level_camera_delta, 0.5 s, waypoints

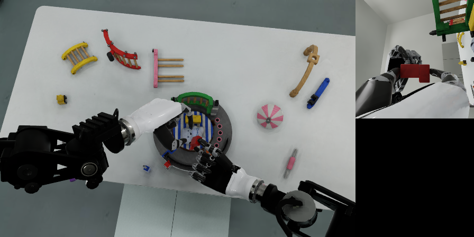R 37 644 134, -59 -27 76, -34 94 7, 45, tips -26 127 204, -31 187 214, -39 127 163, -60 130 156, -82 134 150. L 15 615 150, 71 62 -34, 38 8 92, 31, tips 28 113 189, 30 180 200, 37 127 148, 58 132 142, 80 136 135. Camera 773, -1 96 29, 100 1 0

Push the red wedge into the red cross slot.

R500500500500500500455t500500500i500500500m500500500 L508503493505497508504t500500500i500499500m500500500
